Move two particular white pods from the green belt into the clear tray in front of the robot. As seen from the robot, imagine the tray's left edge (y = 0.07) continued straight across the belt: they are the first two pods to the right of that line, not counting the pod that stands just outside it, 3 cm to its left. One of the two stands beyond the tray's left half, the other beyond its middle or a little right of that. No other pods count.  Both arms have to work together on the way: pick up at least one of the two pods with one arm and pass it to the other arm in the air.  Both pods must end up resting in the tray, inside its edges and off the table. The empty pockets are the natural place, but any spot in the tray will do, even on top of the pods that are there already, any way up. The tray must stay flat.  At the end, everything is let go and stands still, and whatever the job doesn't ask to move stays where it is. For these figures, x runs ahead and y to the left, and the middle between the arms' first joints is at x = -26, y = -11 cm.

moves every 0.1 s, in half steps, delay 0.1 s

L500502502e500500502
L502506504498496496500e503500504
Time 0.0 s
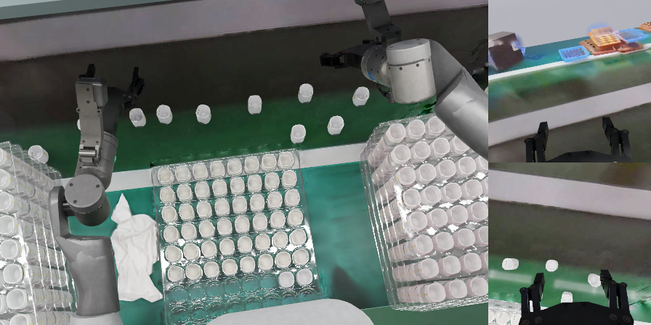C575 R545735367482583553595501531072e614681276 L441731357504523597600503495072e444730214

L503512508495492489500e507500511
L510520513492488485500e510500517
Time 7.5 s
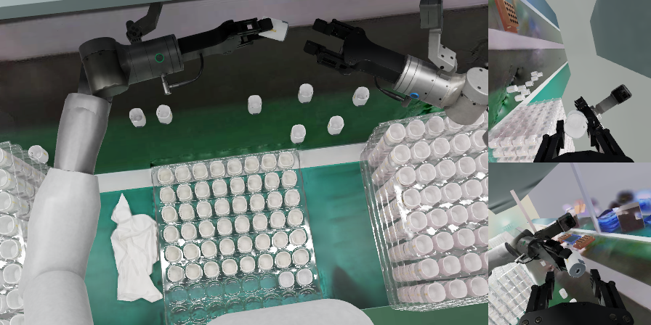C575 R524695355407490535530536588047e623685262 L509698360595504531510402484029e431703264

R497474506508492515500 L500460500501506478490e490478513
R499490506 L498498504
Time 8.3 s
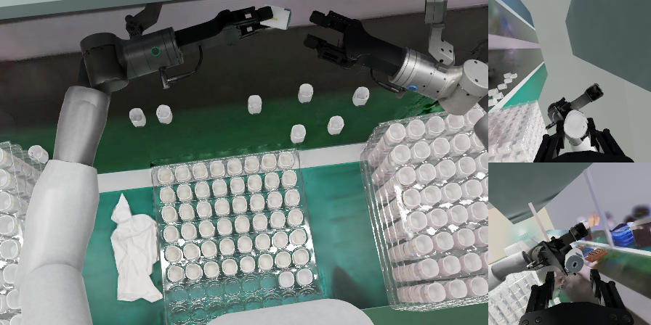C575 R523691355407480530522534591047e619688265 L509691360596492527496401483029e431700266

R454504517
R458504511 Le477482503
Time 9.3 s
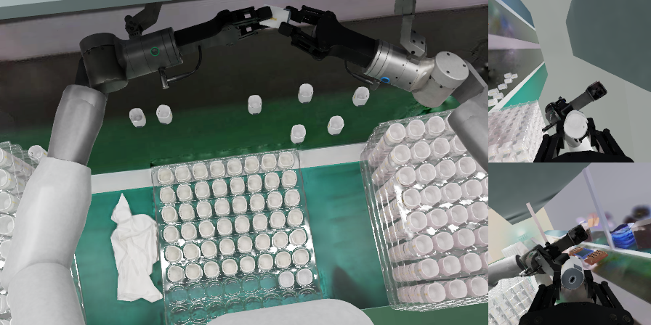C575 R513691359407480530523534591030e614690270 L509691360596492528496401483029e428698266

L500500500502500500518
L500500500500500500518
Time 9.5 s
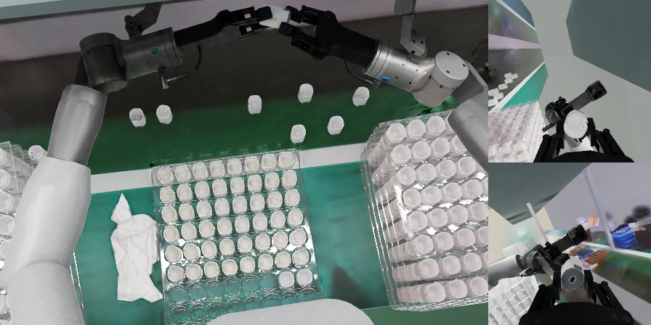C575 R513691359407480530522534591030e613691270 L509691360596492527496401483031e428698266

L500498500500500500514
hold
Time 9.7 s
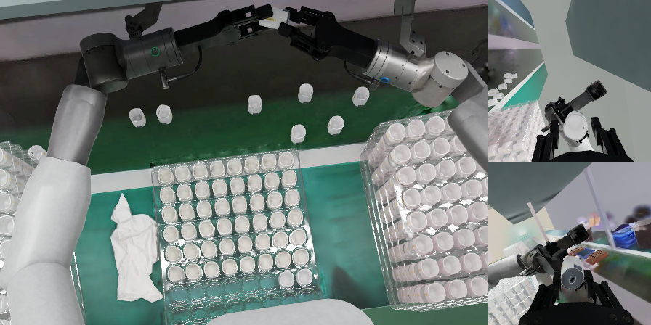C575 R513692359407480530522534591030e613691270 L509691360596492527496401483045e428697266

hold
hold
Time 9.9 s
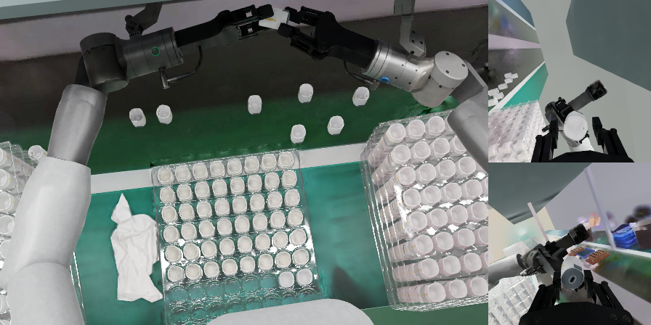C575 R513692359407480530522534591030e613691270 L509691360596492527496402483046e428697266

hold
R514500498 L486502498
R527500493 L473502493
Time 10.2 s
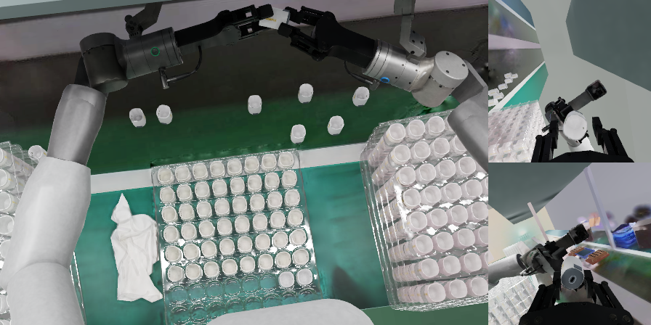C575 R513692358406480529522534592030e614690270 L509691360596492527496402483046e427697266

R532516482494504485490 L461510489509506513500e466470502
R530528467489506473490 L457518487517512524500e464448512
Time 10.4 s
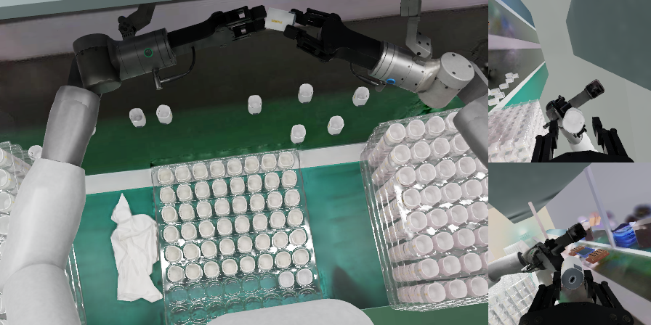C575 R516692357406483530523534591030e616689268 L506692359596493526498402481046e425696265

R516542454489506471490 L453526492517510526500
R498552447489504475490 L453530492515508522500
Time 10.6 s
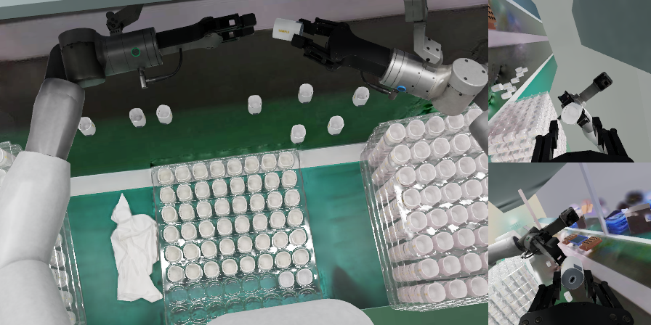C575 R519695354406494533529535589030e621686265 L501694357598500522506403475046e422691267

R490554446488502478490 L455534493514508520500
R490552450490502479490 L456532495512508520500e479452510
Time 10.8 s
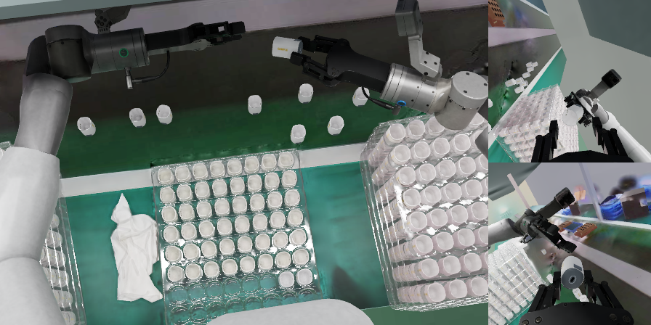C575 R518701349406503534533536587030e625683261 L497697356598506519512406469046e420688267

R488554448491504477490 L456536495514508522500e481450510
R486550450490504479490 L454542495513508524500
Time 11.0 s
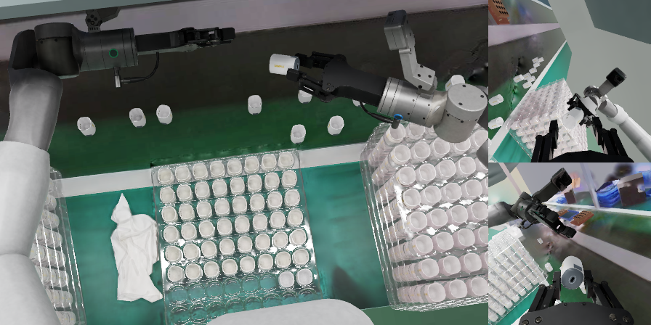C575 R517706344407512535537536586030e627681259 L493700355598511516516408464046e418684268

R484550448490502479490 L457540493514508522500
R482552448491502477490 L458540495514508522500
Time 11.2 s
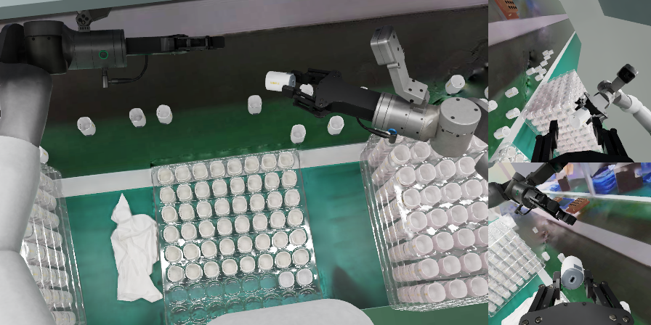C575 R516711340409520536541536584030e628680257 L488704354597519513523412458046e417680269

R484550448490504479490 L458538495512508520500
R482546448490504479490 L460538495514508520500
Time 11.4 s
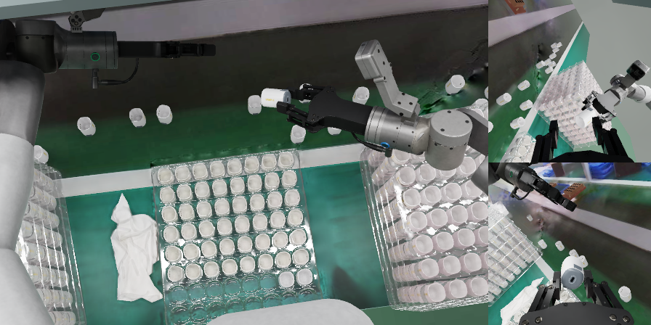C575 R514717335412529537545535582030e629679256 L484708353596525511528416453046e416678269

R482550446489502476490 L460540495514508522500
R482546448490502479490 L460538495514508520500
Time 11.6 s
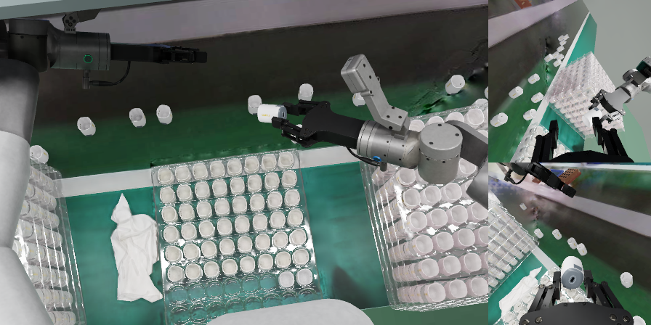C575 R512722330415538537550534580030e630679256 L480712353594532510532421448046e416676270

R482544449490504481490 L460540495514508520500
R481546443490502479490 L461544493514508520500e496480502
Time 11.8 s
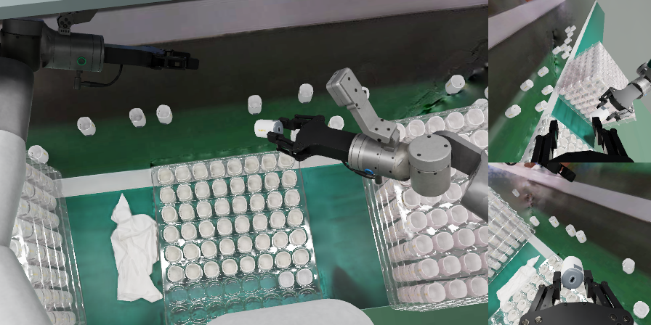C575 R511727325419546537553532578030e629679256 L477716352592538508536426443046e416675270

R481544443490502479490 L462540495514508520500e494480501
R480544445490502481490 L460546495513508524500
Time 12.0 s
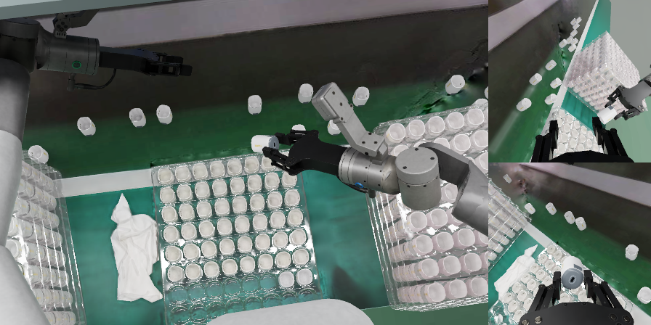C575 R509732320423553536557530576030e629680256 L473720352590543508538432438046e415673270

R479546443490502479490 L462544495514508522500
R481544443490502479490 L464542494512508520500
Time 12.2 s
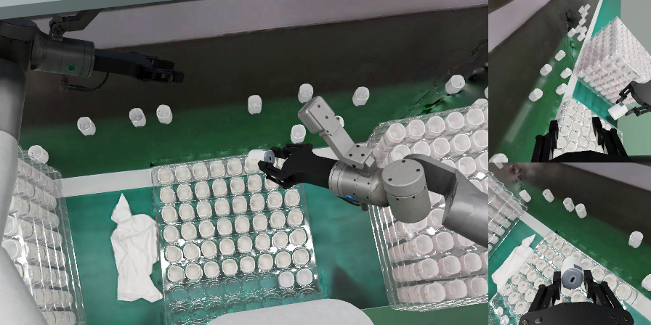C575 R508737315428560535560528575030e627682257 L469725351586550507542438433046e415672270

R479540441490502481490 L466544494514508520500
R483542442488504478490 L466546494516510520500
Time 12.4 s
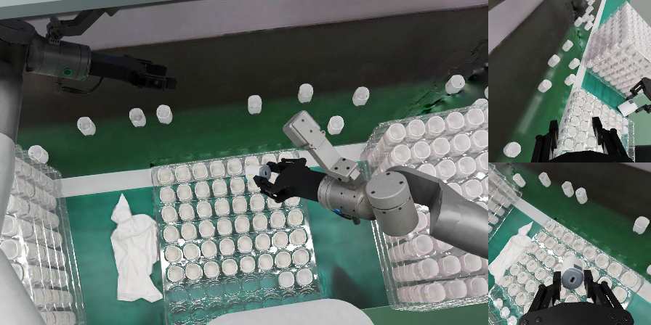C575 R506741309434567534563525573030e625685259 L465729350583556507544445429046e414672269

R481542439488502480490 L468544494514510520500
R481540439490502481490 L470546494512508520500
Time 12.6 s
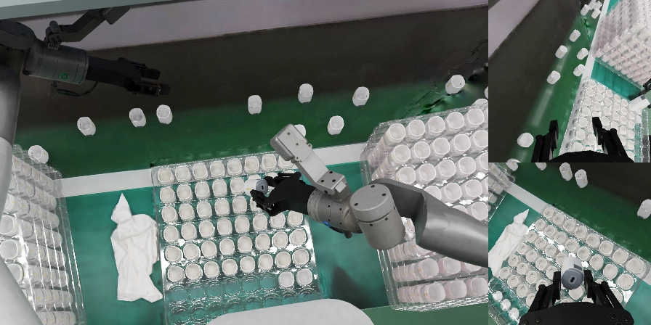C575 R505746304440573532567523571030e622689261 L462734350579561508545452424046e413672268

R485542438490504479490 L470548494514508520500
R483538438490502479490 L470548494514508520500
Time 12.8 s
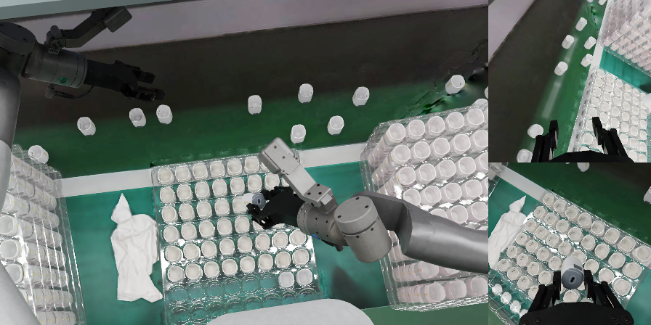C575 R504750298447579531570520569030e618693263 L459738350574566509546460421046e412672268

R486538436490502479490 L473552493512510520500e493492495
R488538434488502478490 L475554493514510520500e494492497
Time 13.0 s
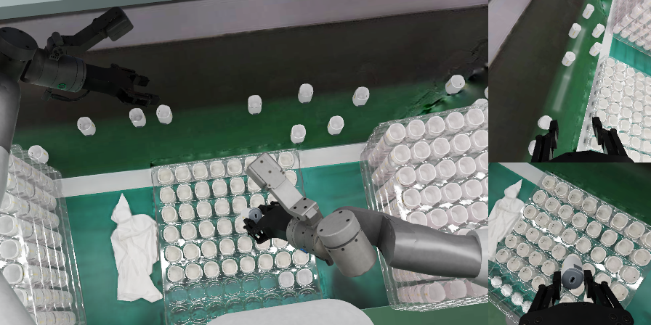C575 R503754292454584529572516568030e613697264 L456743349570571510546467417046e411671267

R488538436488502480490 L472550495514510522500
R491534437490502481490 L478550495512510520500
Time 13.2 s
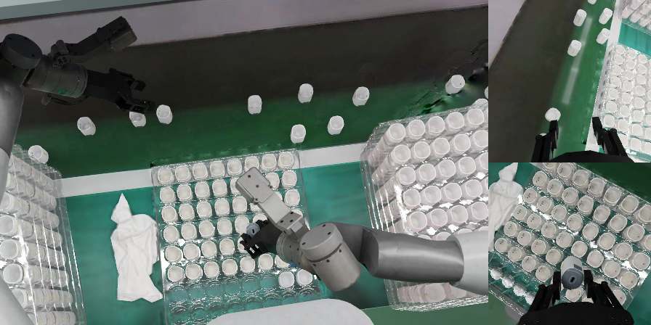C575 R502758286461588526574513566030e608701265 L453748349565575512545475414046e410671266

R494534435490504479490 L484552500514508520500
R493530437490504481490e441472573 L486552496512508518500
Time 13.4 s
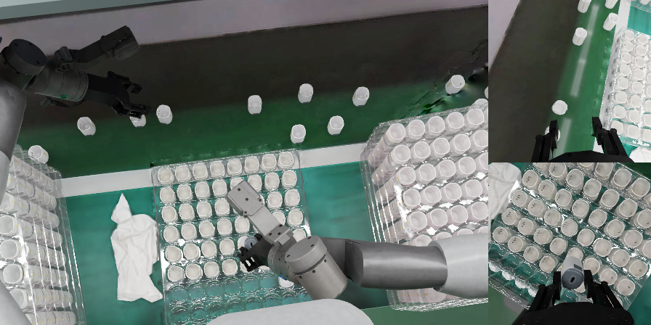C575 R502761280468592524575509565030e603704267 L451753349559579514544483412046e409671266

R494518463493502489490e458450580 L493534493507506511500
R506510487501498488490 L498528498505504509500
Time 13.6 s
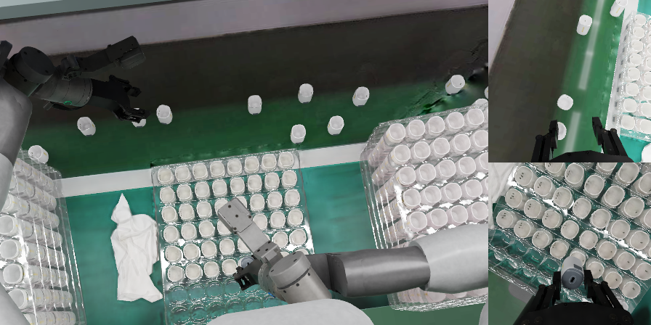C575 R500764273473594519577509563030e597702273 L449757349555582515542488410046e409671265

R505512476497500488490 L502528500507504509500
R503510474497500488490e446446560 L506530499505504509500
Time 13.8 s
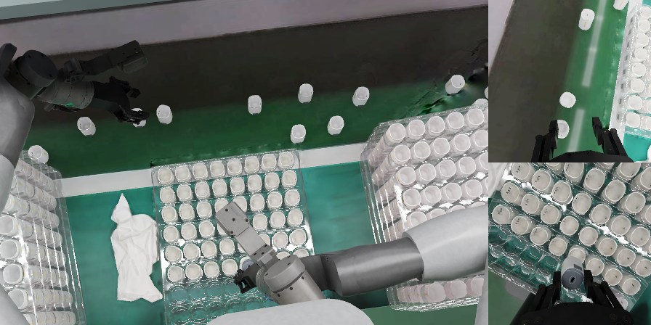C575 R501765270477596518577506563030e593697279 L449759349553583517541492409046e409672265

R504508484501500490490e454454547 L506524497503504506500
R501506488501500494490 L504520498503504506500
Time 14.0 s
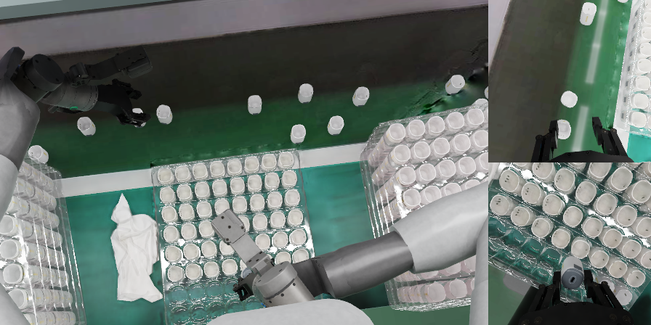C575 R501767268481597517578504563030e589693285 L449762350550584518540495409046e409672265

R501506488498500496490 L504518498503504504500
R503504488498502496490e471476521 L506516499502502504500
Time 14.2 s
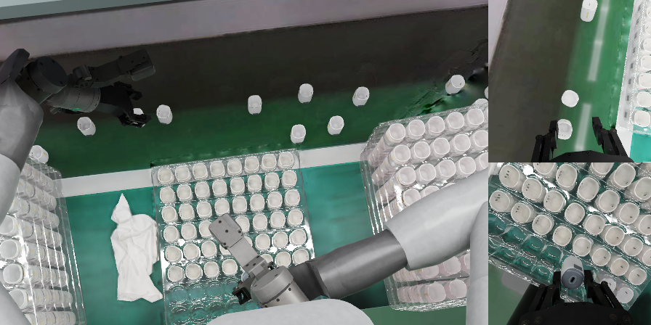C575 R501767266483597517578503563029e585691287 L449763350549585518539497408046e409672265

R503504488499502494490e467468526 L504514498502502504500
R501504492 L506514499502502504500
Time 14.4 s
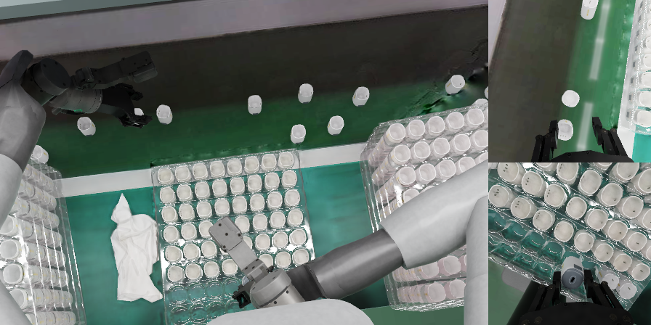C575 R502768265485597516578502562029e583689288 L449764350548586519539498408046e409673265

R501504490498500496490 L504514498503502504500
R503504492e474472517 L504512498
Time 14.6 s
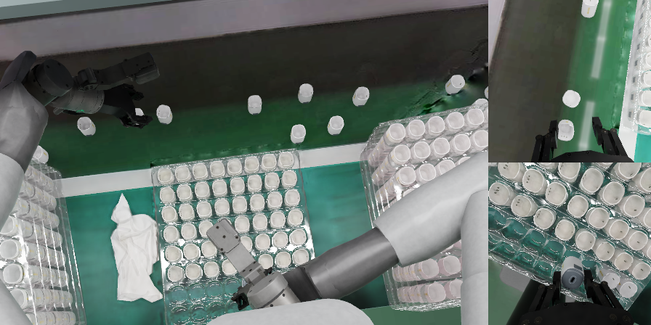C575 R502768264486598516578501563029e580687290 L449765350547586519538500408046e409673265

Re478470517 L502508496
R501498508 L500504498
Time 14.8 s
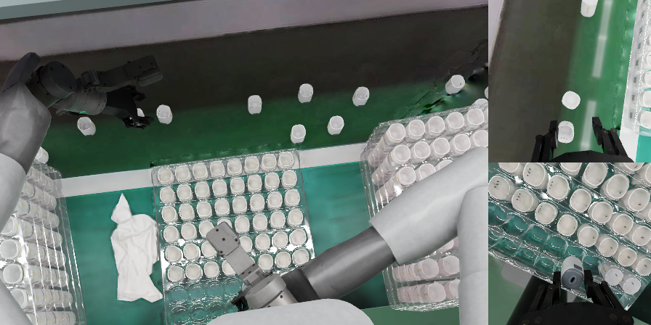C575 R502768262487598515578501562029e579685291 L450766350546586520538501407046e409673265

hold
hold
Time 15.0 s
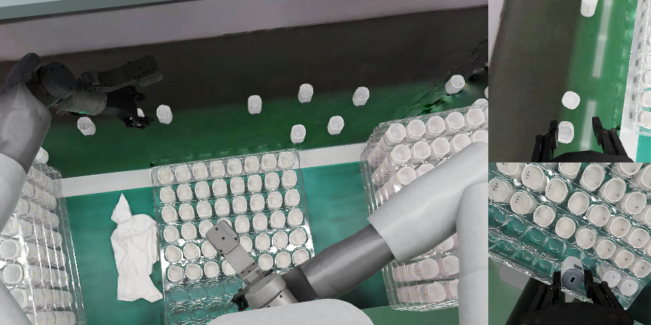C575 R502768263487598516578500563029e578684292 L450766350546586520538501407046e409673265

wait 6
R499506506 L505524505
R499514510 L513548512
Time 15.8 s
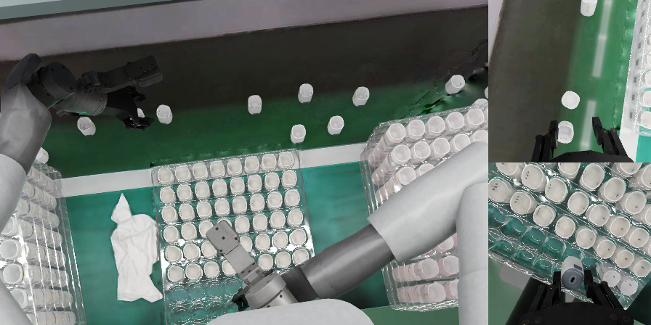C575 R502768263487598516578501562029e578684292 L450767350546587520538501407046e410674266

R501528508e487486507 L523558511
R504538502e481488508 L527556511
